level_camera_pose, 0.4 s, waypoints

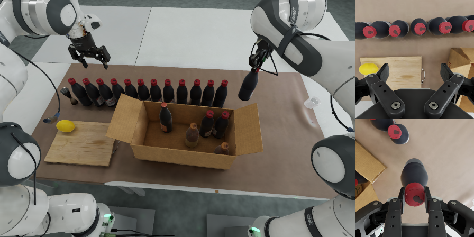R 331 537 581, 4 100 -2, 78 -2 62, 32. L -360 538 591, -1 100 -1, 100 1 -9, 87. Camera 871, -1 85 52, 100 1 0
R583634395504600498578498562032 L410635398499600499600501491087

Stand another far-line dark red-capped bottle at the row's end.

R584651404500600500577500564000 L410635398500600499600500491088
